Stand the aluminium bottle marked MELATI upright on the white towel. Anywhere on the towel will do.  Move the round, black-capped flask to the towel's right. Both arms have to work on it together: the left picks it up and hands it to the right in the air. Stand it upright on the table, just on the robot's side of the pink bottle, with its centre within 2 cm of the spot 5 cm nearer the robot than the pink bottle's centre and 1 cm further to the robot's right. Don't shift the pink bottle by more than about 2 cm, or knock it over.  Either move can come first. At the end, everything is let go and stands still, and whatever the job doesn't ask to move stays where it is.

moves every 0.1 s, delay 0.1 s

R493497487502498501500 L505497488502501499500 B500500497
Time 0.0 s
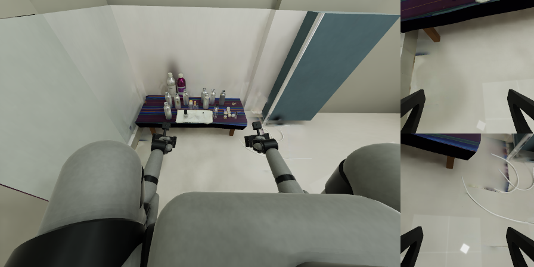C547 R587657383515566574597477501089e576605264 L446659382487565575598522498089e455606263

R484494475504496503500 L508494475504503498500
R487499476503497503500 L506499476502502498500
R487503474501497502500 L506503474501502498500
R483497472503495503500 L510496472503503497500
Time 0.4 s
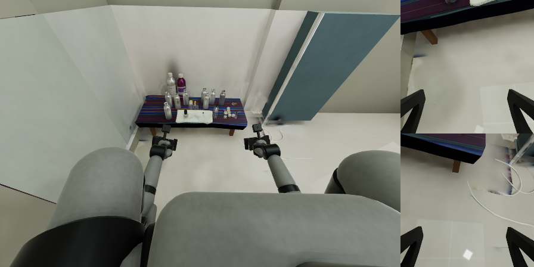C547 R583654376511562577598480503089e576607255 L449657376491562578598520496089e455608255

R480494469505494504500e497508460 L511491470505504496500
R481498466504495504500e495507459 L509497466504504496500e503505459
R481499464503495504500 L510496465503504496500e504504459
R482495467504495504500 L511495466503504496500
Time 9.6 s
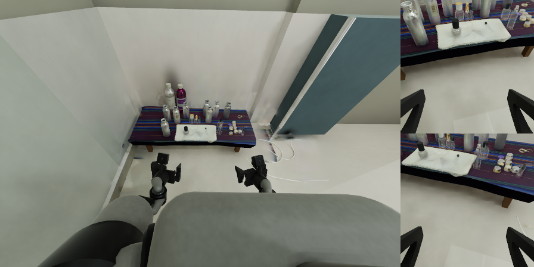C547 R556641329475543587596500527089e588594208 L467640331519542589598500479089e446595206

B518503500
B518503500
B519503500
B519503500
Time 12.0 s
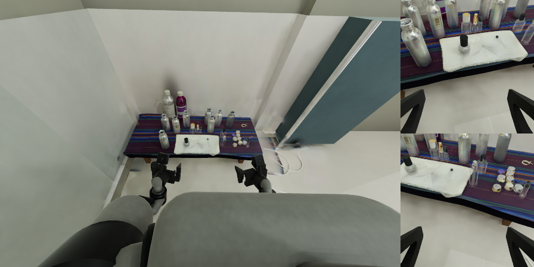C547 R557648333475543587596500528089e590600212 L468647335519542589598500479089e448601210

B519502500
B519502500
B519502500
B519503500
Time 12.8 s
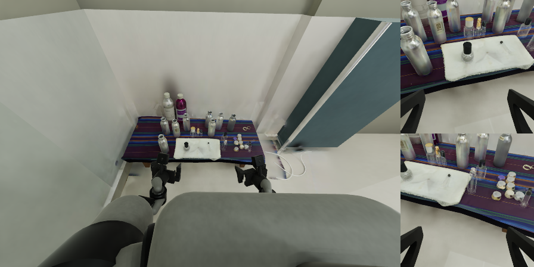C547 R556645332474543586596500528089e589597211 L467644333518542589598500480089e448598208

B519503500
B519503500
B519503500
B518502500
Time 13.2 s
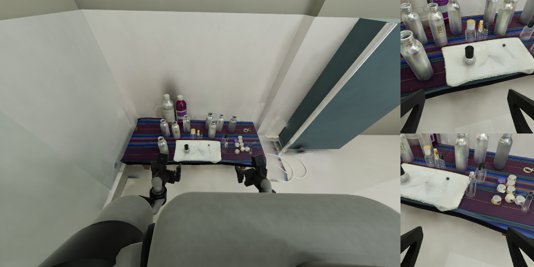C547 R555642331475543587596500528089e587594210 L466641333519542589598500479089e445595209

B518502500
B518502500
B519503500
B519503500
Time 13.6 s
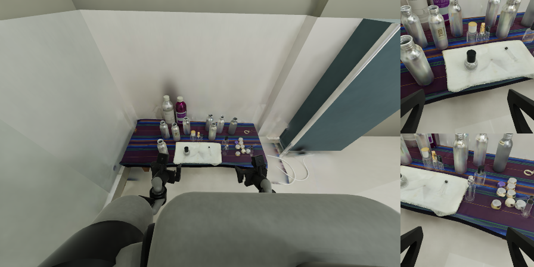C547 R558643331476543587596500527089e589596210 L469642334520542589598500478089e447597209

B519503500
B519503500
B518503500
B518503500
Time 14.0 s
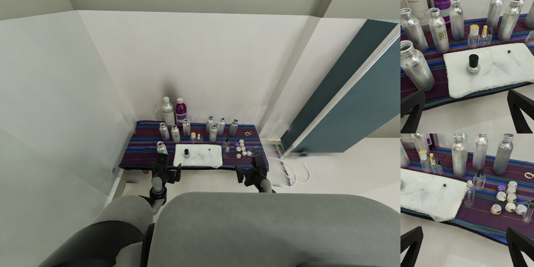C548 R556645332476543587596500526089e587597210 L467644335520542588597500477089e445598210

B518503500
B519502500
B519502500
B519502500
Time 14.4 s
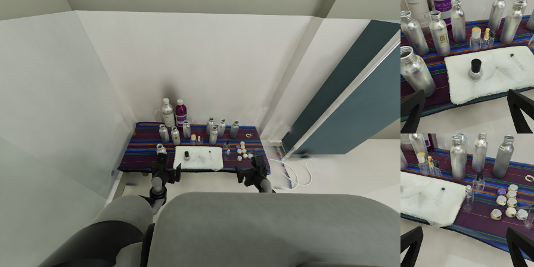C547 R559647333475543586596500528089e592600212 L470647335519542589598500479089e450601210

B519503500
B518503500
B518503500
B518503500
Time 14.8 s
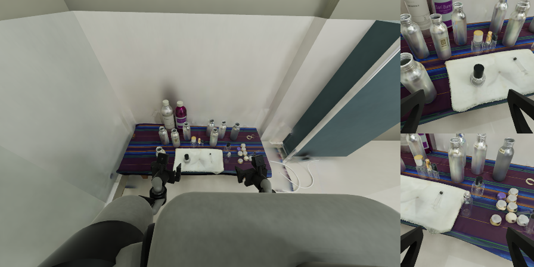C548 R559646332475543586596500528089e592599211 L470645333519542589598500479089e450600208

B519503500
B519503500
B519503500
B519502500
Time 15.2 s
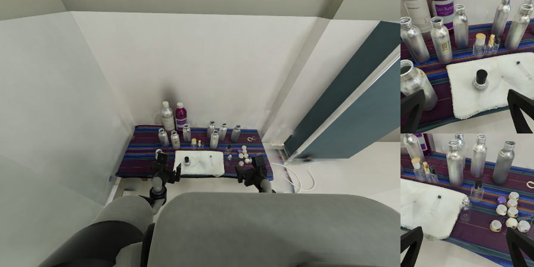C547 R558642331474543586596500528089e591595210 L469642332518542589598500479089e449596208

B518502500
B518502500
B518503500
B514502500
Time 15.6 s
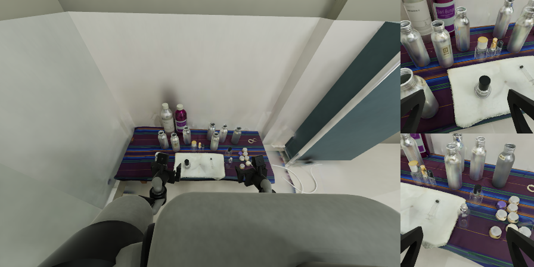C547 R557646331475543587596500528089e589599209 L468645332519542589598500479089e447599208

B509502500
hold
hold
hold
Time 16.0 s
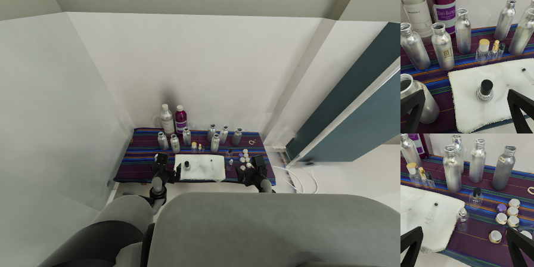C547 R556644332475543587596500528089e589597211 L467644334519542589598500479089e447598209

hold
L507514501501503500488
L514527502501506499488
L512526500499505499494
L509521504500504500485e488501517
L513524507501505500485e488503523
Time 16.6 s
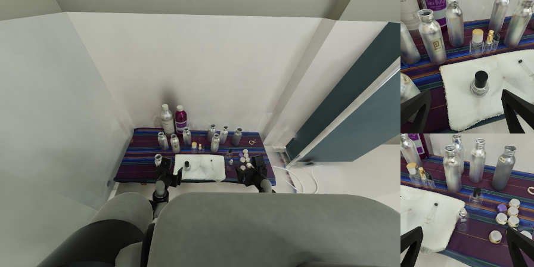C547 R556644332475543586596500528089e589597211 L472652335525540588596499473069e446599213

L511532505500505501492
L507519505501503501500
L507514506501502500488
L508513507501502500488e498504515
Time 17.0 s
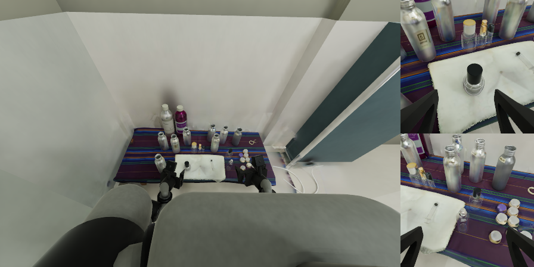C547 R556644332475543587596500528089e589597211 L475661336529540587595500468055e444601220

L506516505499502500494e497503515
L503511506
L502509505
L506508502
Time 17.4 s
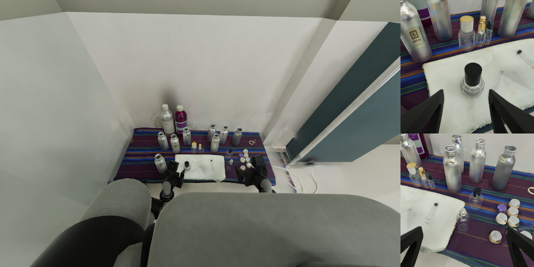C547 R556644332475543587596500528089e589597211 L476666338530541586594500467047e444602223

L506508502
L505508503501501500500
L505507503e499502509
L505506502e498500508
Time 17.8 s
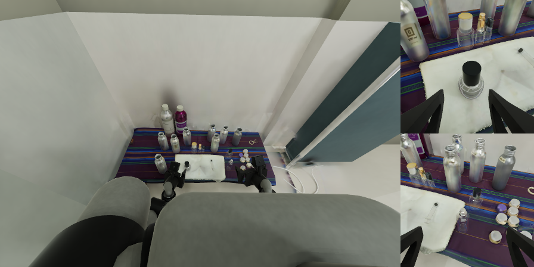C547 R556644332475543587596500528089e589597211 L477669339530541586594500467047e446603225

L502503501
L499502500
L500502499
L500502499
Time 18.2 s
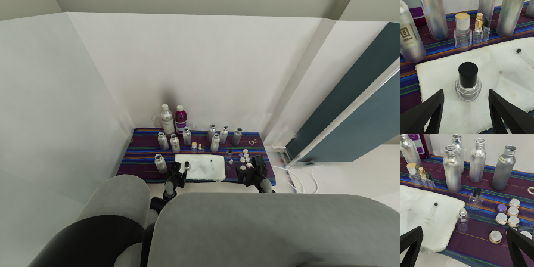C547 R556644332475543587596500528089e589597211 L478669340531540586594500466047e446604227

L500502499
L501502499
hold
hold
hold
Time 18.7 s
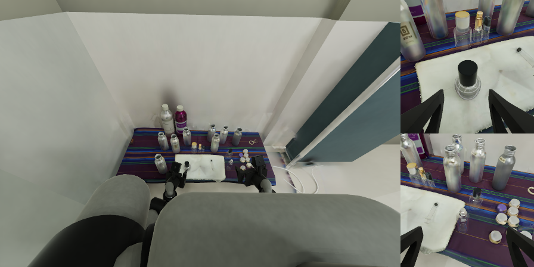C547 R556644332475543587596500528089e589597211 L478670339531540586594500466047e447604228

hold
L504506510
L507510518
L508507520
L508503518501501499494
L507505514500501499494
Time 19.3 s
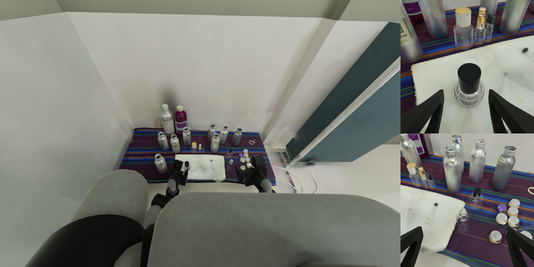C547 R556644332475543587596500528089e589597211 L480674345530541586594500467046e449606233

L507504512
L506502510
L505502508
L504502505
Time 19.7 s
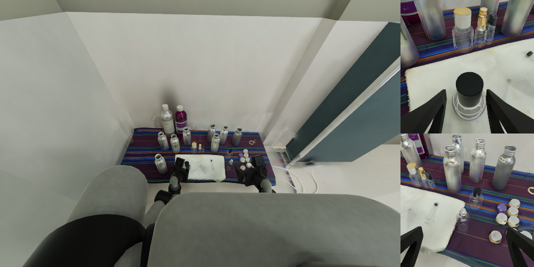C547 R556644332475543587596500528089e589597211 L481676349530541586594500467042e451607237

L505502505
L505502506
L505502506
L504501505
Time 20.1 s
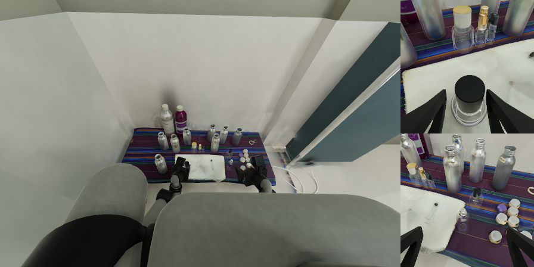C547 R556644332475543587596500528089e589597211 L482677351530541586594500467042e453608239

L503500503500501500471
L503499501500501500471
L503500500500501500484
L502499500500501500490
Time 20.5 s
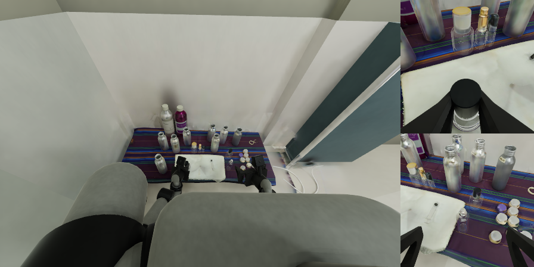C547 R556644332475543587596500528089e589597211 L482677352531541586594500466024e453608240

L502500500500501500490
L502500500500501500490
hold
L502500500
hold
L502500500
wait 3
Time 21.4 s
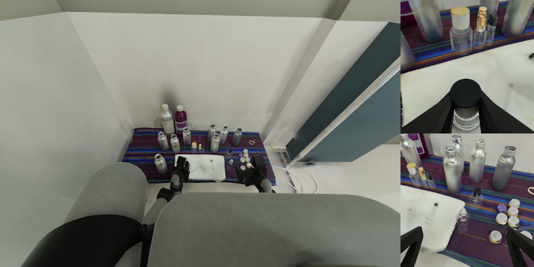C547 R556644332475543587596500528089e589597212 L483677351531541586594500466024e452608240

R491503502502494500500 L501485495500504500490
R482506504502489501500 L500471491500508500490
R488506504501491500500 L498477493501506500490
R485506505502490499494e520495521 L503482492500509500490
R475507506503485500494e523495528 L512476491499513500490
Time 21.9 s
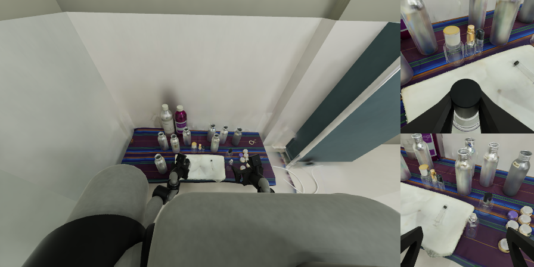C547 R550645334465540584593502538088e591597215 L485669350540540583590500456024e446605237

R485506505502489499500 L508478495500510500490
R484505507503489500500 L513483500501510500490
R475508507503484501500 L522486500500514500490
R471511507502482501495e504503528 L530481502501518500490
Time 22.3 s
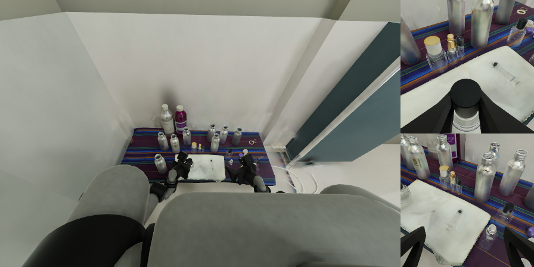C547 R541648336449538578584501554084e596597224 L490662347553541574582499442024e441602237

R473506511504483501495e501505529 L528480506502517501490
R484502508503489500500 L516487505501510501490
R486503507502491500500 L515488504501509500490
R482506504502489501500 L517490501500510500490
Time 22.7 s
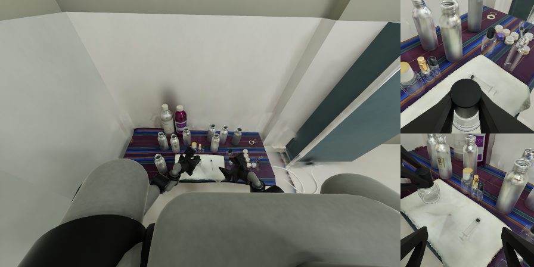C547 R531651338433534566571500571079e596598233 L501656348568540561567499426024e438600243

R482506505502489501500 L518490502501510500490
R489502505502494501500 L509493503501506500490
R490501503501495501495 L507495502500505500490
R489503501501494500495 L508496501500505500490
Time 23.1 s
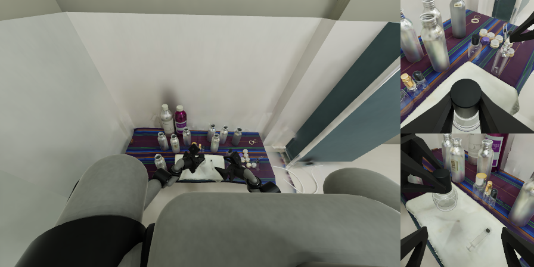C547 R526653340426532559563500578077e594600238 L507653348574540553558500419024e437599247

R491504502501494500500 L509495502500505500490
R492502503501495501500 L507495503500504500490
R492502501501495500500 L506496502500503500490
R491502500501495500500 L506496501501503500490
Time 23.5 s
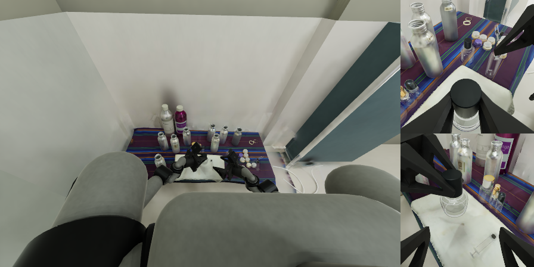C547 R523654341422531555557500582074e593601241 L510652348578540549553500415024e437599250

R492502501501495500500 L507497501500504500490
R494502501501496500500 L505497502
R497501501 L502496503
R498501499 L500498501
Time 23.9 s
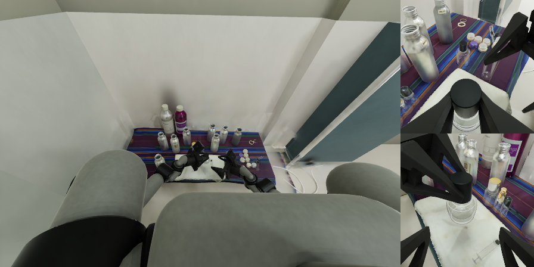C547 R521654341420530552554500584074e592601242 L512651348579541545550500413024e437599251

R498501498
R498501499
R498501499
R498501498
R499501498
R499501498
R499501498
R498501498
R498501498
R499501499
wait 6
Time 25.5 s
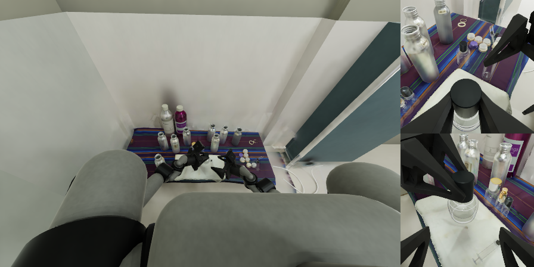C547 R521654341420530551553499585074e591602243 L512651349579541545550500413024e437599251

hold
R490503505
R481505510
R485502508
R489501509500501501492
R489505509499501500492
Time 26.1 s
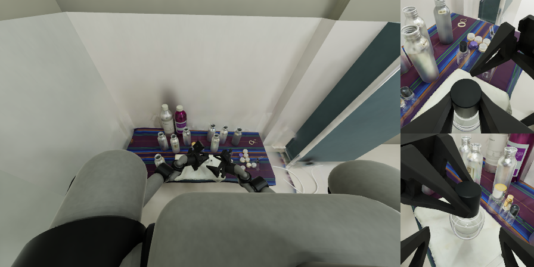C547 R515655344419529551553499585072e588604245 L512651349579541545550500413024e437599251

R486505509
R491501507
R495502506
R495504505
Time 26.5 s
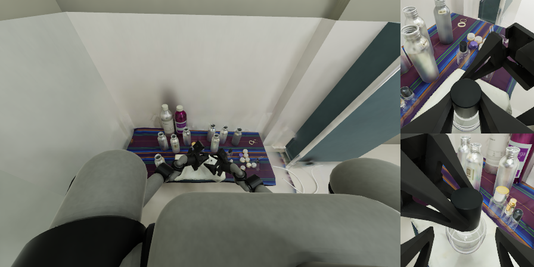C547 R511657347419529551553499585065e584605248 L512651349579541545550500413024e437599251

R493504504
R494503504
R498502503
R498503503
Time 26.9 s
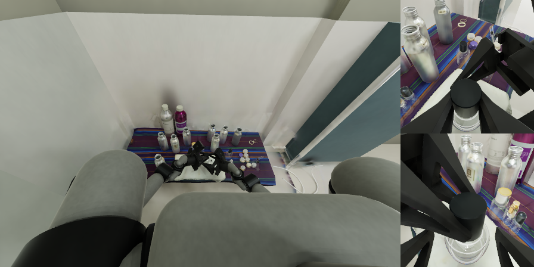C547 R508657348419529550553500585065e582606250 L512651349579541545550500413024e437599251

R497504504
R495503503
R497501502499501500464
R501502501499501499464
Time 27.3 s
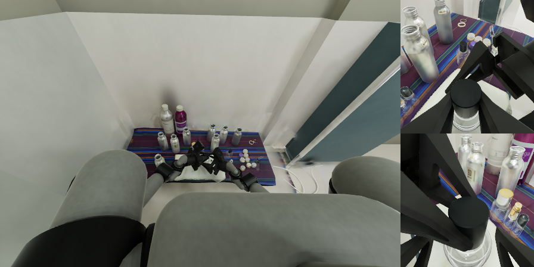C547 R507658348419530550552500585052e581606251 L512651349579541546550500413024e437599251

R501501501499501499479
R500500500499501500487
R500501499499500500487
R500501499499500500487
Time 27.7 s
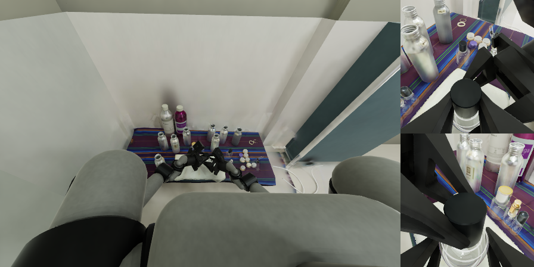C547 R507659349419531551553500585044e581606251 L512651348579541545550499413024e437599251

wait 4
L500501500500500500527
L500500500500500500527
L501500500500501500519
R500498502 L502500498
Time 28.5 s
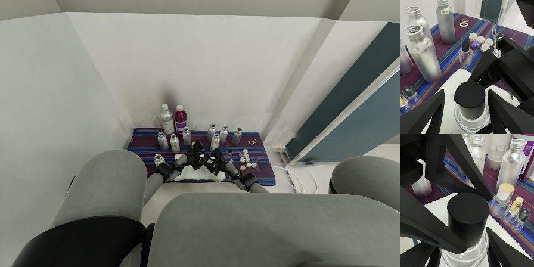C547 R507660348420532550553501585044e581606251 L511651349578541547551500414047e437599251

R500498502 L502501498
L503501497
R500498502 L503501497
R507499497501502500490 L490495491500501500505
R514499493501504501490 L478489484500501500505
R513499492500504501490 L479492485
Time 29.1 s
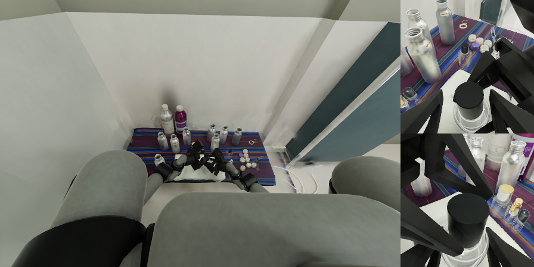C547 R508659348420531551553500585044e581606250 L510649348579540547551501414050e435598250

R520504490499506500490 L476497485499500501500
R525503489500508500490 L474491484499499499500
R530505486500509500490 L467490484500498501500
R519505489499506500490 L479497488
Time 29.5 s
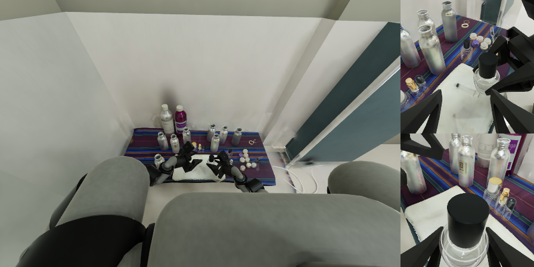C547 R517659344425531559562500579044e585605243 L497644343578540549553501415052e427591244

R516505492499507500490 L481498487499499500500
R521504495500510501490 L473493488499497499500
R527505496500512501490 L464494487500496501500
R517507494499508500490 L480498488
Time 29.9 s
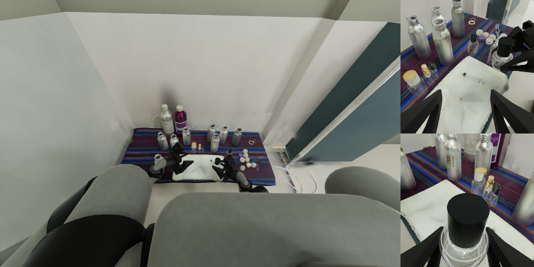C547 R524661342432531566570500572044e586605238 L488642340575540552557501418052e421585240

R515505494500508501490 L482500486498498500500
R521504496501511501490 L474494488499496499500
R525505497501513500490 L468496487500497501500
R527509493500514501490 L485501489
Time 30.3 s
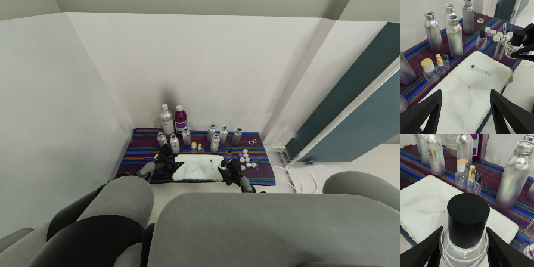C547 R533664340443532576580500560044e585605232 L474639337572539558562502422052e415576237

R532510493500517501490 L500505491e494489506
R533518496500517500490 L503501496e495491508
R527525497499515501490 L501500498
R521524499499511501490 L500498501
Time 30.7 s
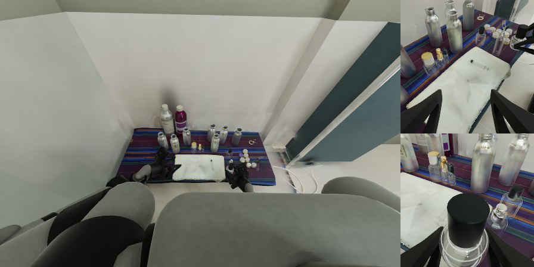C547 R543668339458531586590500544044e582606228 L475640334572540556562500421052e413572238

R513522502500507501490
R507522505501504500490
R506519508 Le497493507
R505512510502502499490 Le496492508
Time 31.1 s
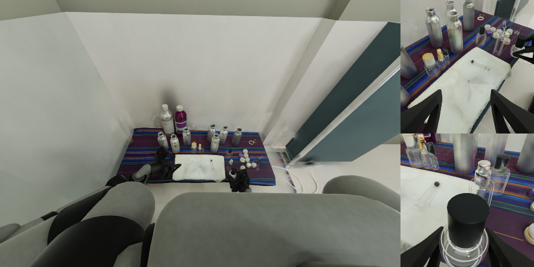C547 R548680338467532589594502535044e576608231 L475640334572540557562500421052e412572239

R503507507
R501506506 L498501500
R501507504 L499502499
R501507504 L499502499
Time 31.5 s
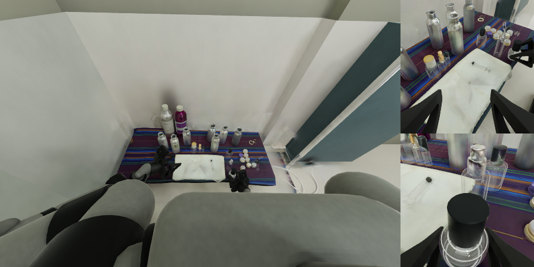C547 R549684340468532589594501533044e573610235 L475639334572540557561501421052e411570241

R500504505 L499502499
R501505505 L500502499e498495505
R502505504 L500502499e498495506
R501504503
